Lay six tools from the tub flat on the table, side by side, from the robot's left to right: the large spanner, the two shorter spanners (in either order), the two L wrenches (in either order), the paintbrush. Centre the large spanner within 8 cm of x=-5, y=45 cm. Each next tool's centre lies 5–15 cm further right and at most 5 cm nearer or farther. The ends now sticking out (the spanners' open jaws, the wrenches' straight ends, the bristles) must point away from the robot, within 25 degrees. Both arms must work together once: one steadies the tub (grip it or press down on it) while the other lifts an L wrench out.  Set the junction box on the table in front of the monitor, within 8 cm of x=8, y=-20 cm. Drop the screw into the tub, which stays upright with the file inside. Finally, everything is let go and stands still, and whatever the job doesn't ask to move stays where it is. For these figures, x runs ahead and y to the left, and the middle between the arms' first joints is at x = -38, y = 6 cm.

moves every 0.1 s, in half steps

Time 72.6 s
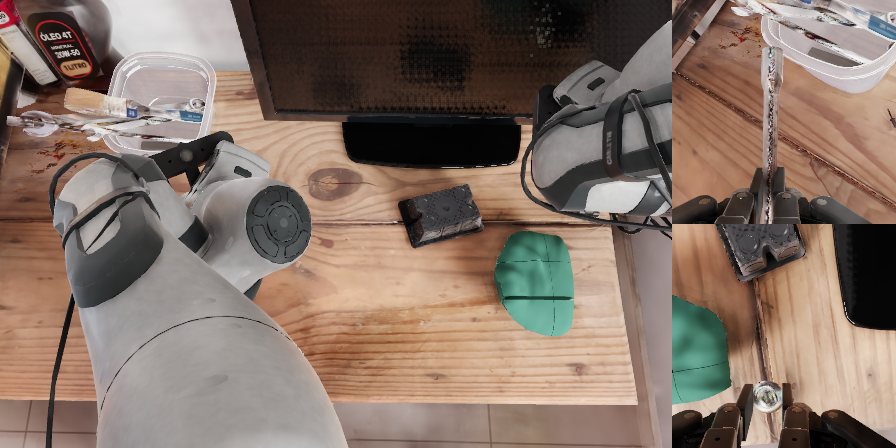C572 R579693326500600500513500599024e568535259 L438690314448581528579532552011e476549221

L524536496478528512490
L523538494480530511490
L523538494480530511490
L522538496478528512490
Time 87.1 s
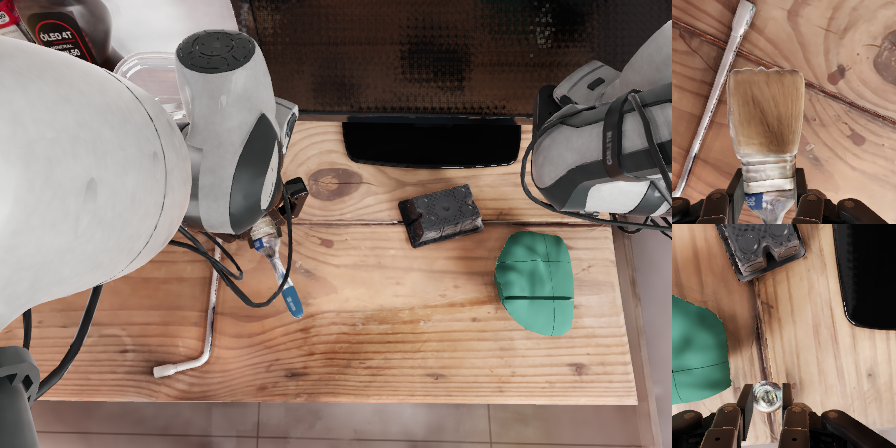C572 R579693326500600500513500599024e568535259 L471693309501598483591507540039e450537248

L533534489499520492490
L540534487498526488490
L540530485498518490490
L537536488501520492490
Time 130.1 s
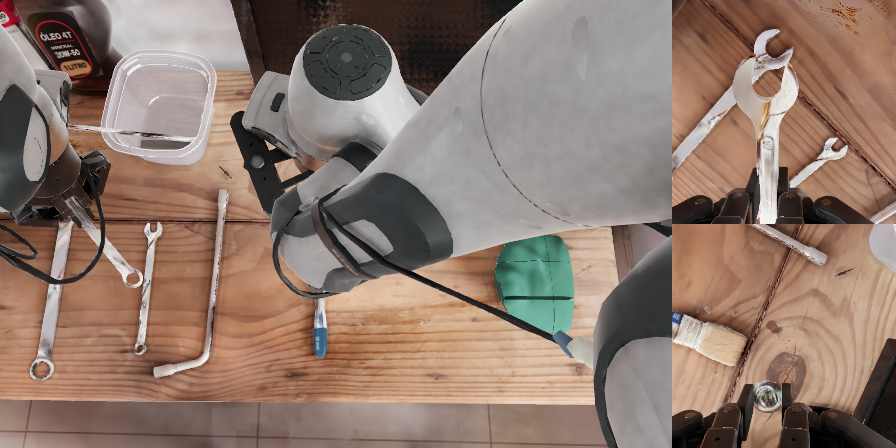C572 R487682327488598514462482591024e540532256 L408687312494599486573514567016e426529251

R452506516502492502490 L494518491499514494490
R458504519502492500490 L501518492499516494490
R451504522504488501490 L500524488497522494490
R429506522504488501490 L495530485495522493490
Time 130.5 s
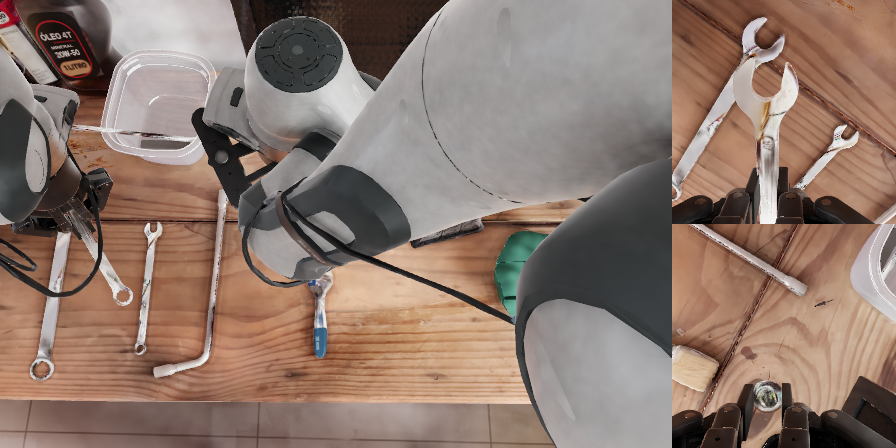C572 R475682331486598516455480587024e536536260 L407691309495599485583512555016e425530254

R433508527504486501490 L493534485495526493490
R443506536506482501490 L495536485494530491490
R466504526504488501490 L496528490497520492490
R465506524504486501490 L496530490497520492490
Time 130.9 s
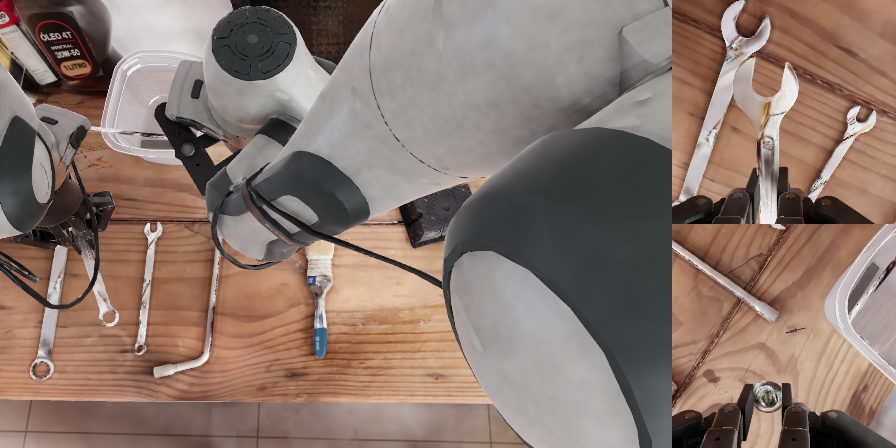C572 R465683336483597517447476582024e532541265 L406697306497598481591510540016e423533259

R454502530506480501490 L498534486496532490490
R440504540507478503490 L494546479494536489490
R444510540507478503490 L493548481494534489490
R448506539507478503490 L493544483494534489490
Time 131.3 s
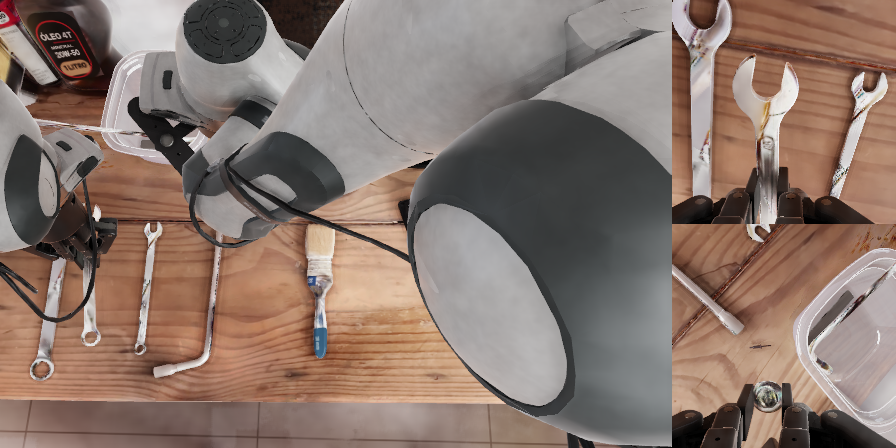C572 R455684343479596519435472571024e530546270 L405705302499597478599504515016e421538265

R445504537507478503490 L495544483494534491490
R447506535507482503490 L496548490497518494490
R451510534507484503490 L500552500
R458514529504488501490 L503542506
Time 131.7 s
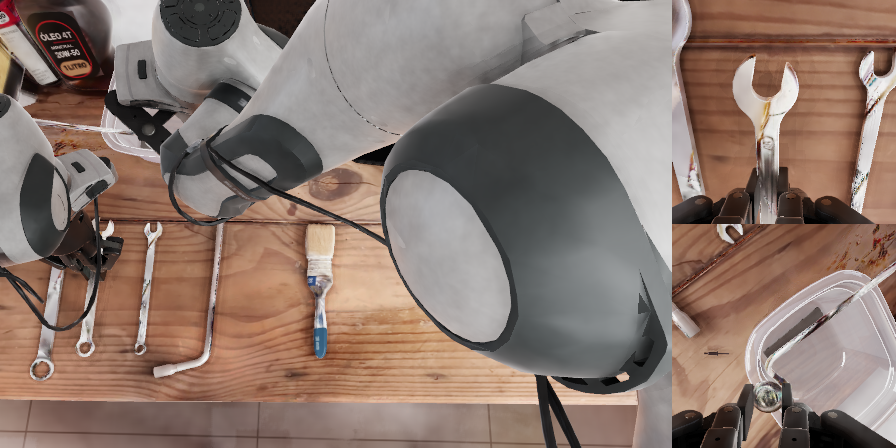C572 R443686351473594520426466558024e528555275 L404715299499597475600501500016e418545272

R462514526502492500490 L502528502
R478508516 L503510504
R482508513
R484510513
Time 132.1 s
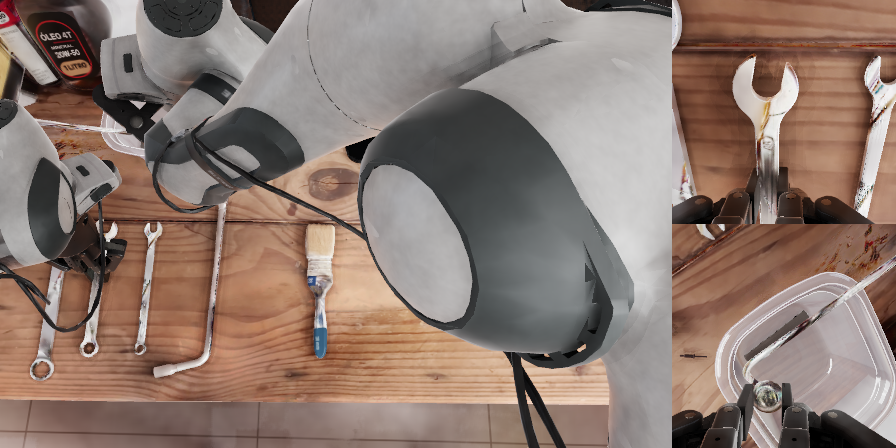C572 R438687354473594520425466556024e526560278 L404717299500597475600500500016e418547274

R480512515
R487508510
R493504507 L500502500500500500516
R493506507 L500500500500500500516
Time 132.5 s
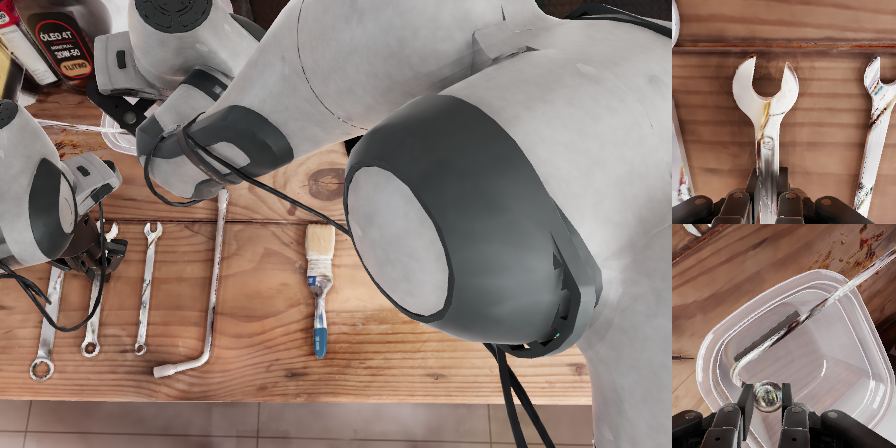C572 R436689356473594520425466556024e524563279 L404718299500597475600500500020e418547274

R487510508 L500500500500500500516
R487510510 L500500500500500500507
R489506510
R493504507
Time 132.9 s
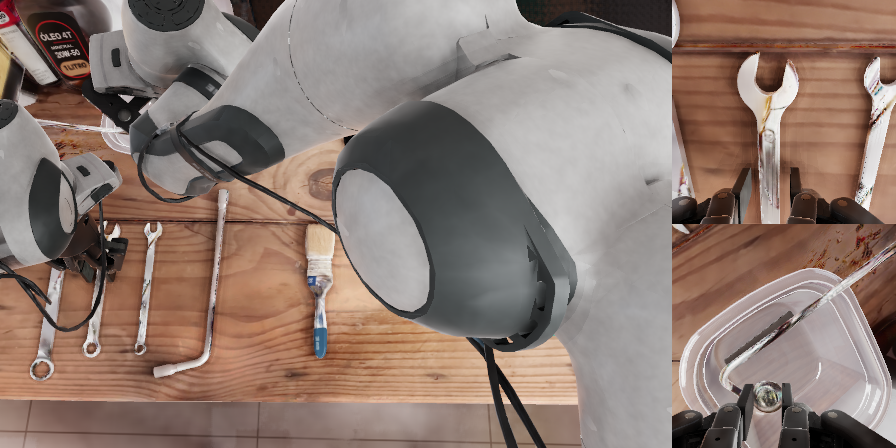C572 R433690358473594520425466556024e523565280 L404718299500597475600500500032e418547274

R496504503
hold
hold
hold
hold
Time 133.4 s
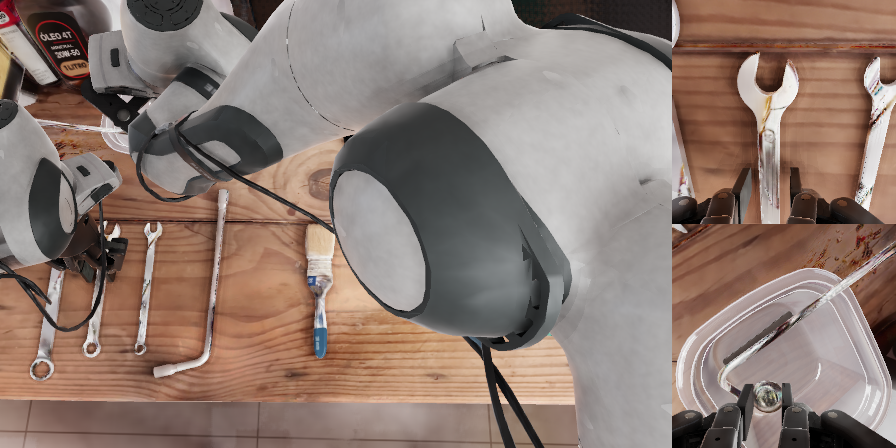C572 R433691358473594520424466556024e523566280 L404718299500597475600500500032e418547274

R498500502500500500517
R498500500500500500517
R500500500500500500517
R500500500500500500510
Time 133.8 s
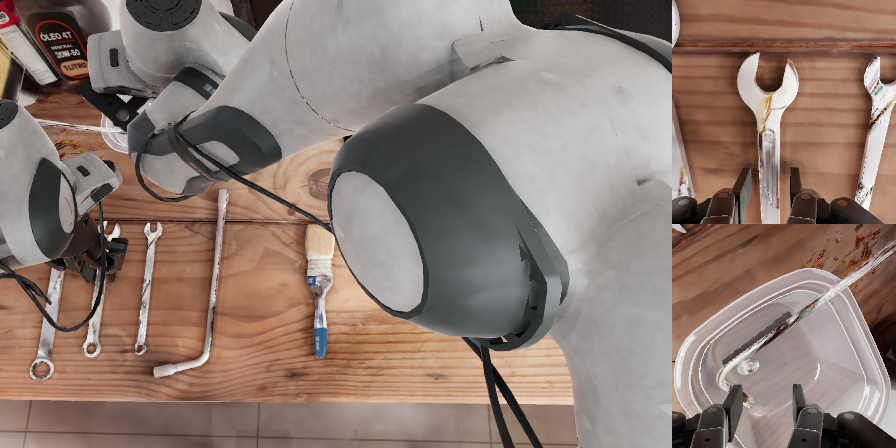C572 R433691358473594520424466556040e522566280 L404718299500597475600500500032e418547274

hold
hold
hold
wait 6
L501470504
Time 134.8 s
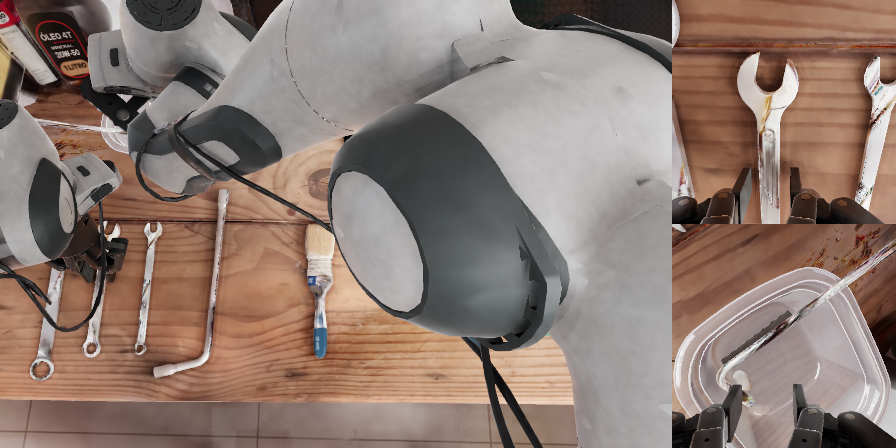C572 R433691358473594520424466556041e522566280 L404718299500597475600500500032e418547274

L501440508
L501418508500498500500
L498452500
R519498477 L493468507501488504506
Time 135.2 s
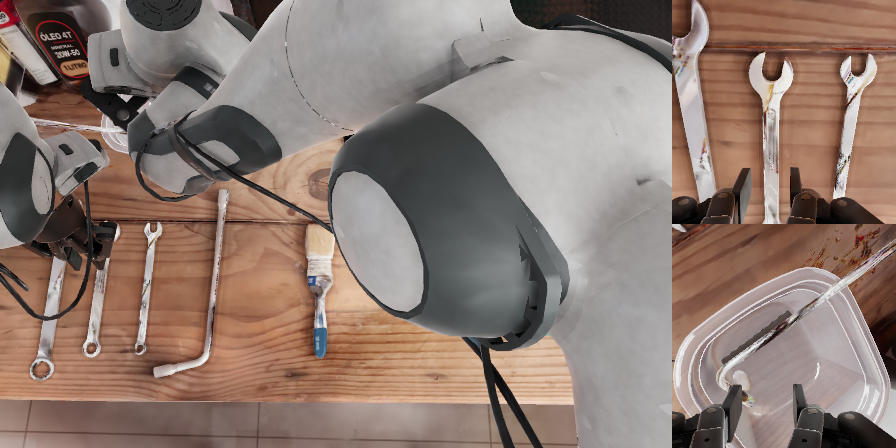C572 R433691358473594520424466556041e522566280 L404705301501597476600499501032e418538265

R539496453 L493464519503478508506
R537494455 L498458523503484506500
R536494460 L499460518503480504500
R537496455 L490470524503470506500
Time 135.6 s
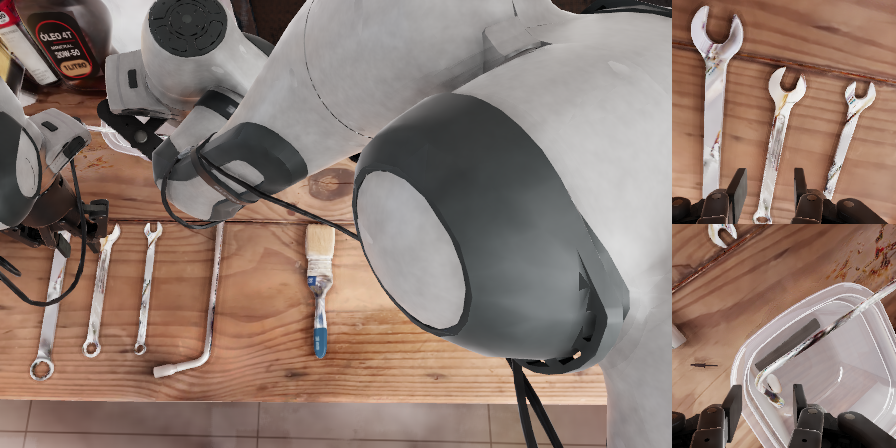C572 R440690349473594520424466556041e525558277 L403698306501598479598504520038e419534260

R534498460 L494474523503478506500
R510516488 L498466523503478506500
R488540512 L494462527505468507500
R484546513 L490450536507464507500
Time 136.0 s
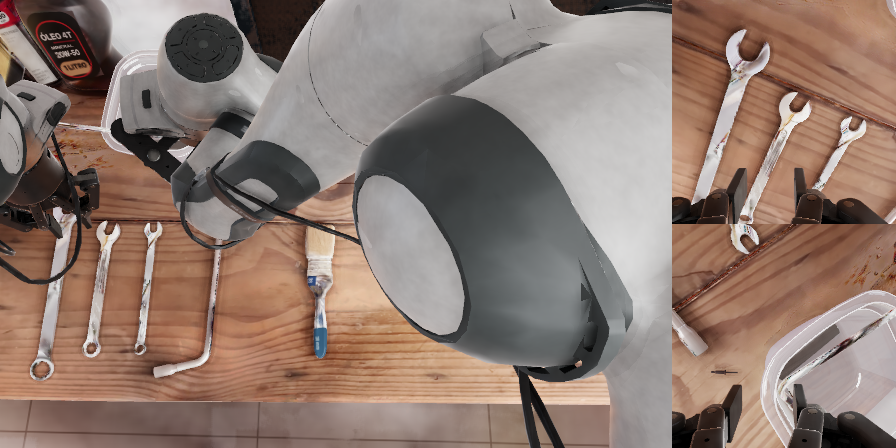C572 R442694346473594520424466556041e525558276 L402690312501599483591506541038e419531256

R489530510 L491450534505464507500
R497510507 L493454534506464509500
R496510503 L493456534506464509500
R498510502 L493456534506466509500
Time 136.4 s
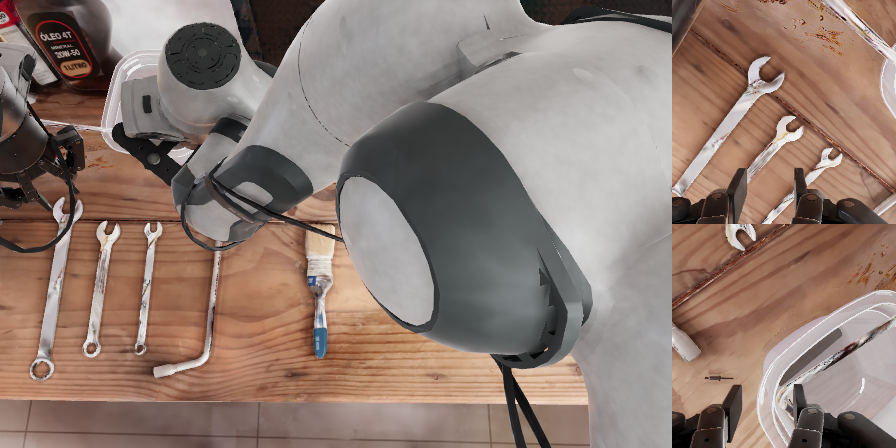C572 R441697347473594520424466556041e524561278 L401682319500599488578508562038e418528251

R499504504 L493460534505466507500
R500500502500502500460 L496466537505464507500
R500502500500502500460 L496472537506464509500
R500502500500500500462 L498478539504464510500
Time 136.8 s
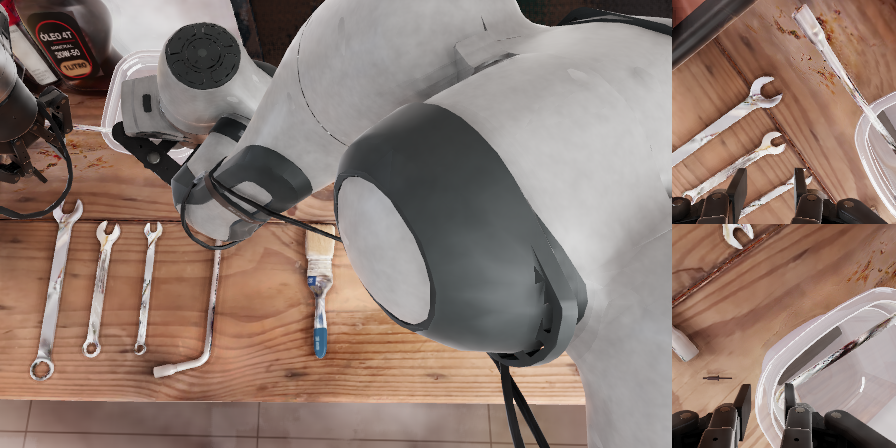C572 R441697347473594520425466557022e523561278 L401674328497600493555508583038e419527249

R500502500500500500472 L502482538506464509500
R500502500500500500483 L499490541506464509500
R500502500500500500485 L502496540506464509500
R500502500500500500485 L505504544506464509500
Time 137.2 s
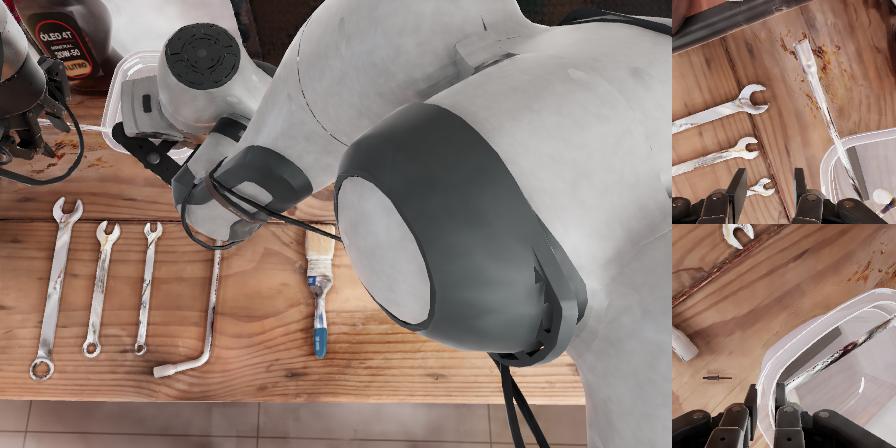C572 R441697347473594520425466557015e523561278 L402672336493600496530506595038e422528251

R500502500500500500485 L505508546506464509500
L505508542505468507500
L503506534505472505500
L504504526505478505500
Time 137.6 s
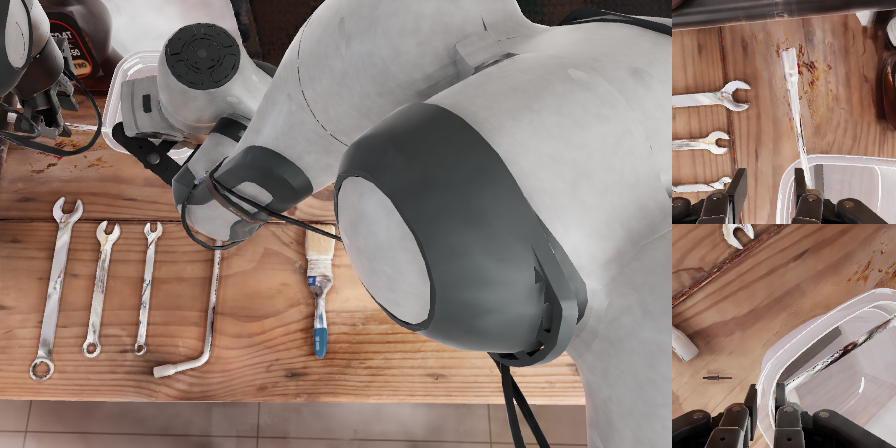C572 R441697347473594520425466557015e523561278 L403674344489599498507503600038e427532256

L500504514503488504500
L500504514501490504500
L498502514502488502500
L501502516503488504500
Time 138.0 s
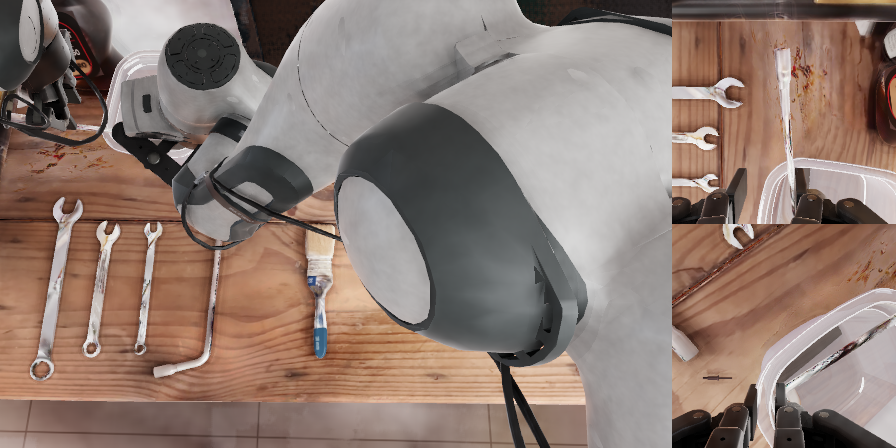C572 R441697347473594520425466557015e523561278 L404674347488599498499502600038e429534258

L502504514501488504500
L500504514501488504500
L501502516502488502500
L499500508502492502500
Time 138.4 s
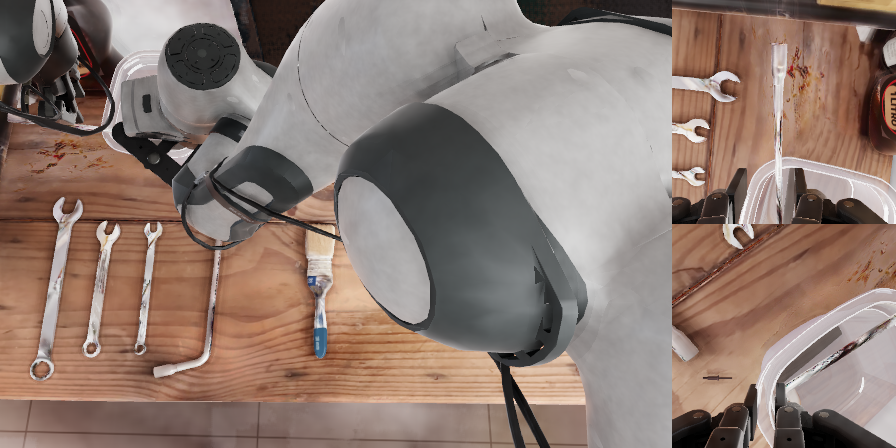C572 R441697347473594520425466557015e523561278 L405675350487599499491500600038e430536260

L498500502
hold
L496500501
L494500501
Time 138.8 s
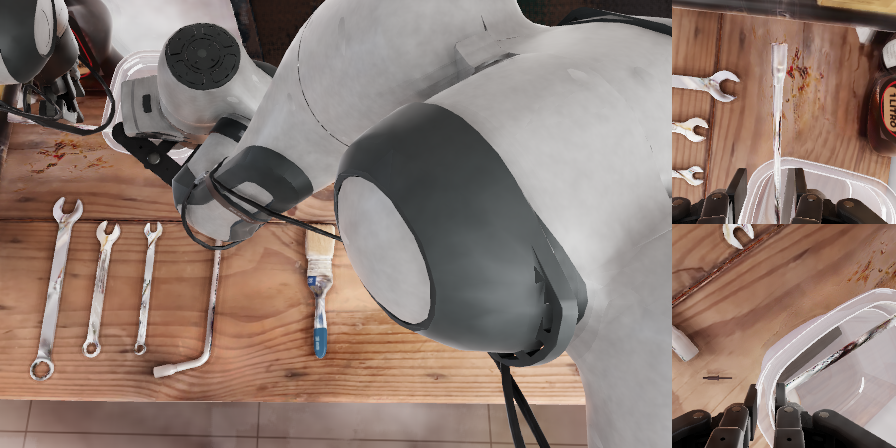C572 R441697347473594520425466557015e523561278 L405675350486599499490500600038e431536260

hold
hold
hold
hold
L496522501
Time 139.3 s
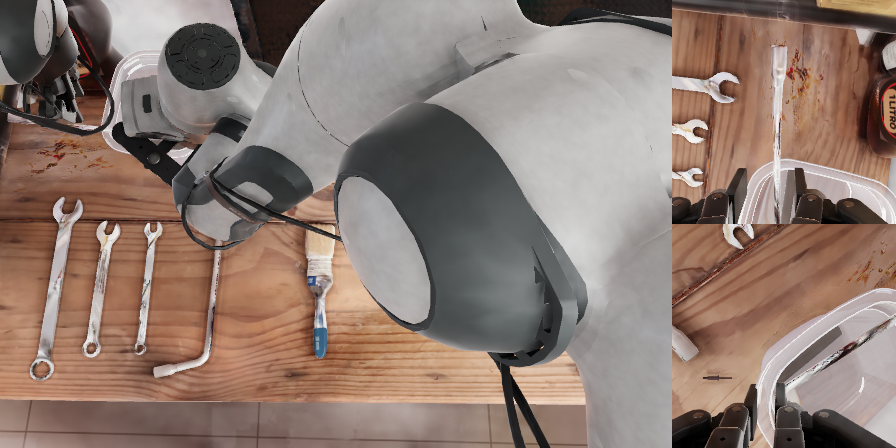C572 R441697347473594520425466557015e523561278 L404676350486599499490500599038e431537261

L492544501
L490560504
L493556505
L495544505
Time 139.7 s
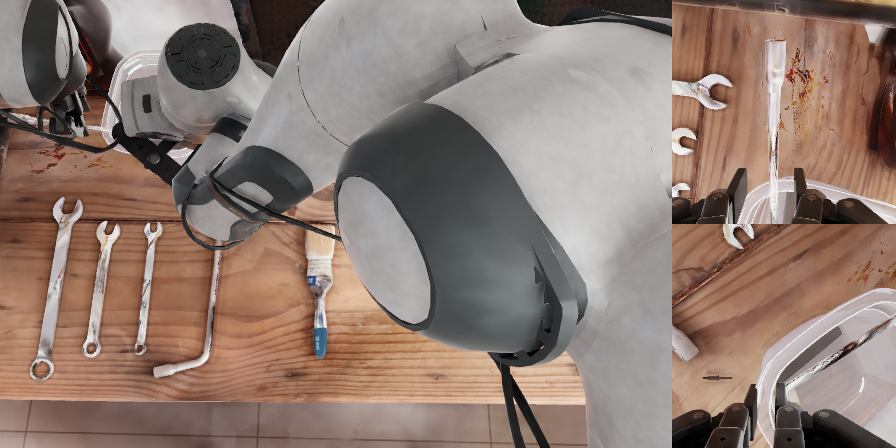C572 R441697347473594520425466557015e523561278 L402687350485599498490500599038e432542266

L496540503
L498532500
L498524500
L498514502
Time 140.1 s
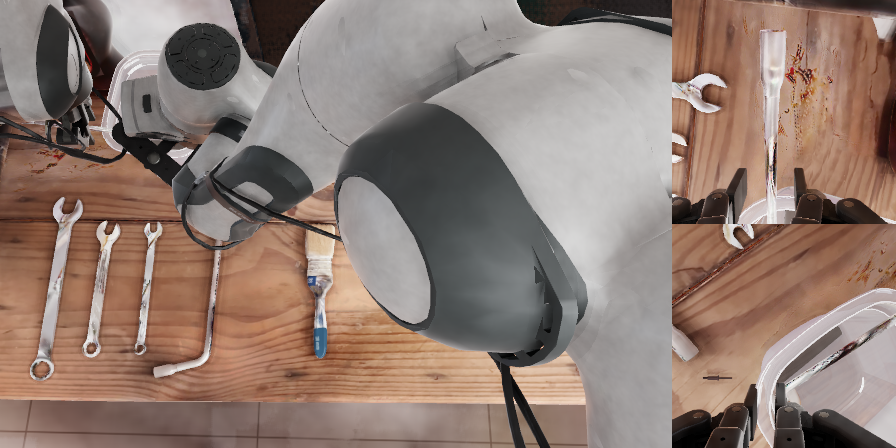C572 R441697347473594520425466557015e523561278 L401693350485599499490500599038e432545270

L498510502
L502506502
L502504502
L502500502500502498463
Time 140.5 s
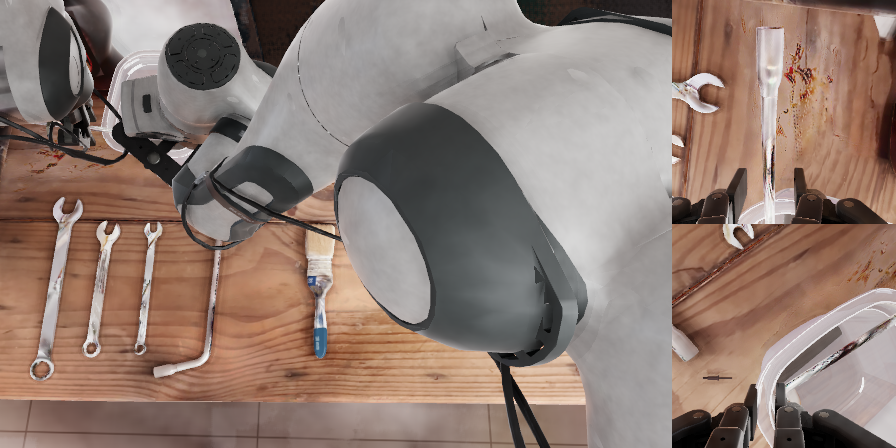C572 R441697347473594520425466557015e523561278 L401694350485599499490500600036e432546270

L500500500500502498463
L500500500500500498466
L502500500500500498476
L502500500500500500486
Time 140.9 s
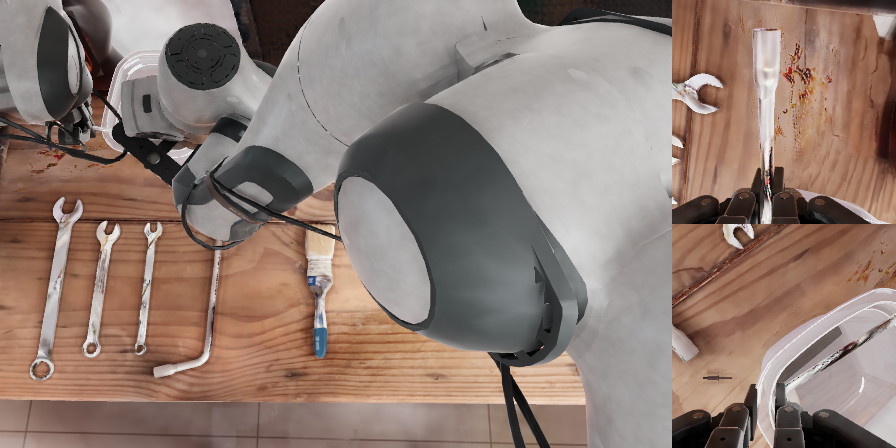C572 R441697347473594520425466557015e523561278 L401694350486599499490500600009e432546271

L502500500500500500491
L502500500500500500491
L502500500500500500491
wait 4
L497482505
L491464509
L484438515
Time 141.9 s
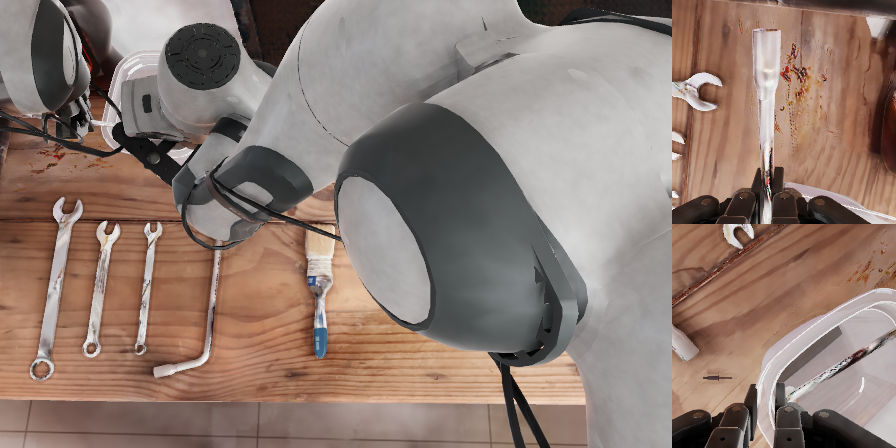C572 R441697347473594520425466557015e523561278 L401689352486599499491500600009e431544268

L478428514
L480418513
L484412513
L482406515
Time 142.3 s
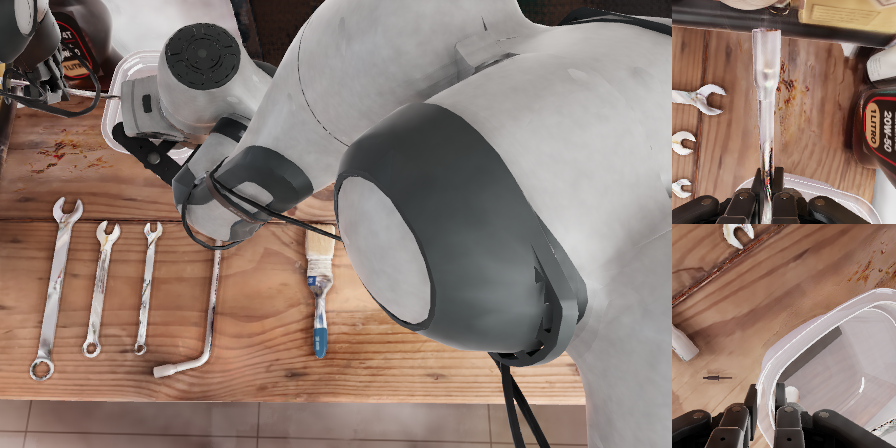C572 R441697347473594520425466557015e523561278 L399672355487599499491500600009e428537262

L480406513
L485448508
L490486502
L492510499
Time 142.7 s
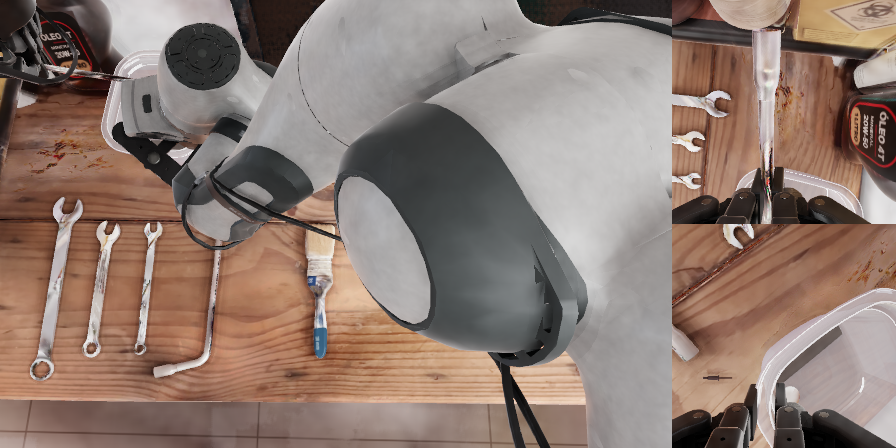C572 R441697347473594520425466557015e523561278 L398663356486599498491500600009e426533258

L492502503
L494496503
L492498501
L494500501
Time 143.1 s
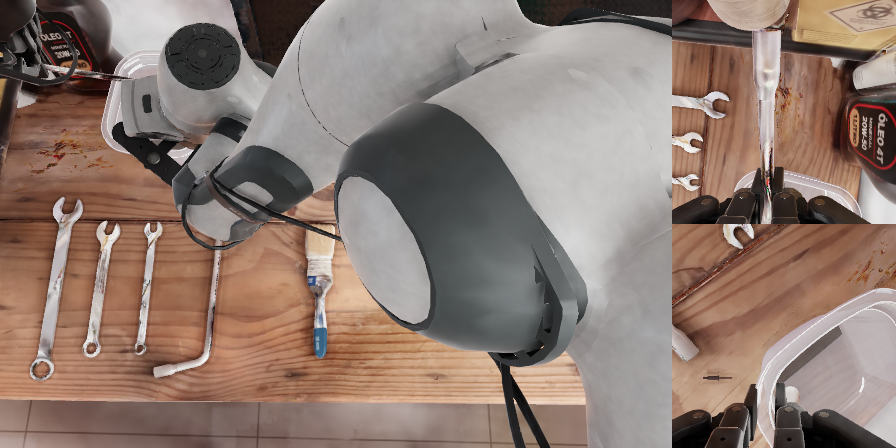C572 R441697347473594520425466557015e523561278 L397663356486599499490500600009e426533258

hold
hold
hold
R500500500500500500527
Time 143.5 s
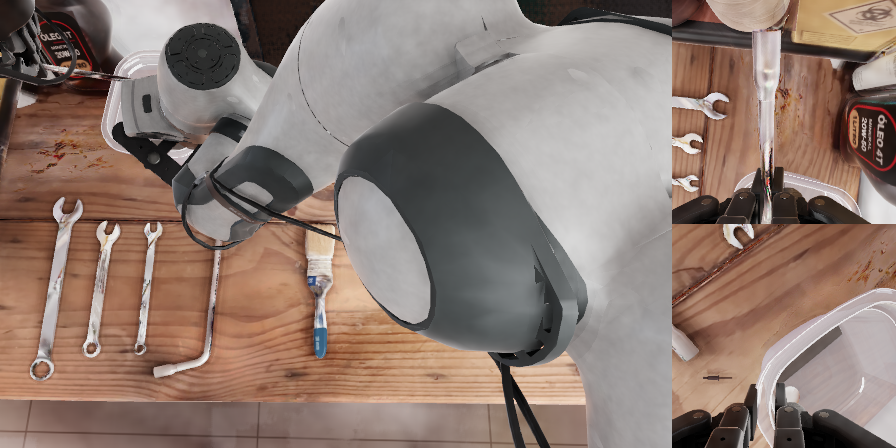C572 R441697347473594520425466557015e523561278 L397663356486599499490500600009e426533258

R500500500500500500527
R500500500500500500527
R498496502502500500518
R500496500502500500509
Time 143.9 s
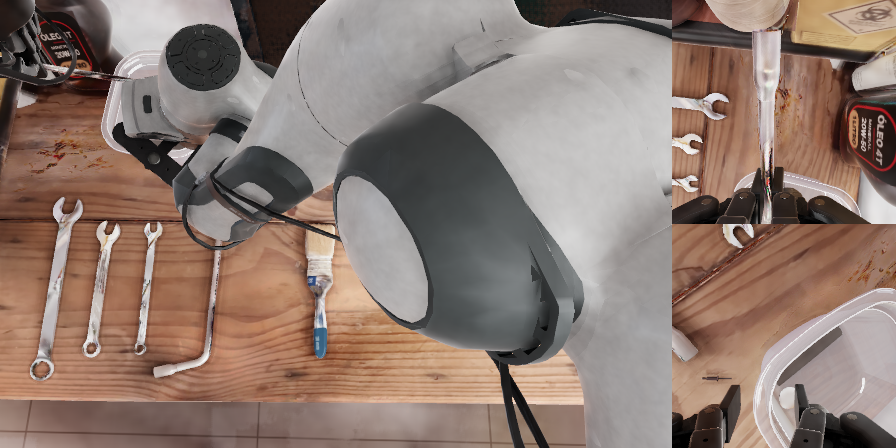C572 R441698347473594520425466556043e523562278 L397663356486599499490500600009e426534258

hold
hold
hold
hold
